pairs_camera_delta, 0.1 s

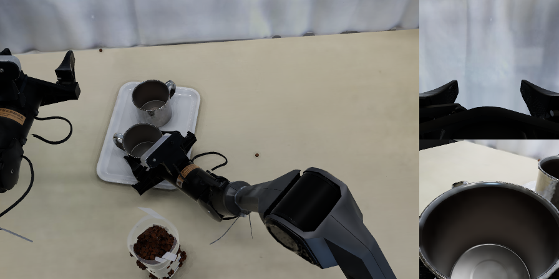R -139 17 873, -71 -40 58, 66 -66 35, 79. L -281 -133 675, 4 -78 62, -100 -4 2, 99. Camera 820, 0 -48 -88

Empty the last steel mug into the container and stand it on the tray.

R: position x=-4 y=+0 z=+2 rotation rx=-0.5 ry=-0.2 rz=+0.4 grip=-35 | L: position x=+0 y=+0 z=+0 rotation rx=+0.0 ry=+0.0 rz=+0.1 grip=+1
